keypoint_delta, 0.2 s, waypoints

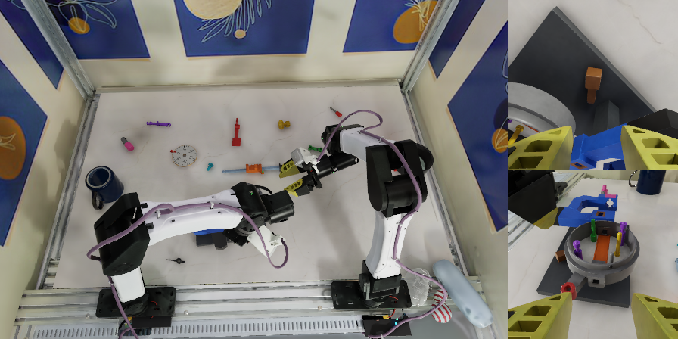R 76 855 462, -91 32 -27, -28 2 96, 39. L -45 878 339, -14 96 25, -58 13 -81, 32. Camera 977, -1 86 51, 100 1 0

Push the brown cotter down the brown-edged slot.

R501500499500502497498502506 L539527485440472530454479531
